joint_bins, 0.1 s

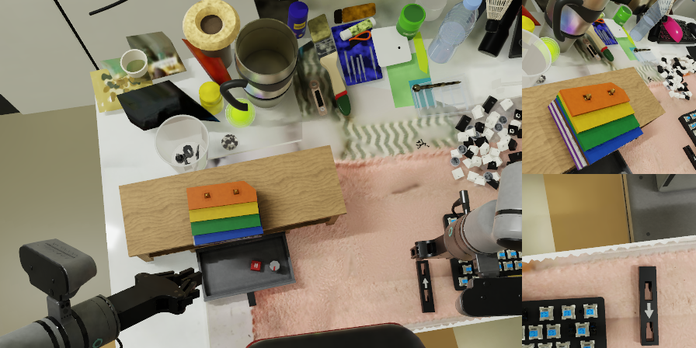R joints 36 65 -141 -119 65 75 -109, 212 -252 83, 1 0 -100, 8 100 0, 43. L joints 98 62 67 131 86 -70 -197, 213 121 195, 31 -70 -64, -47 -70 54, 11. Camera 126 36 989, 27 -4 -96, -14 -99 0

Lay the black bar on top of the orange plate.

124 131 124 126 120 127 132 129 128 128 128 128 128 128 128 41
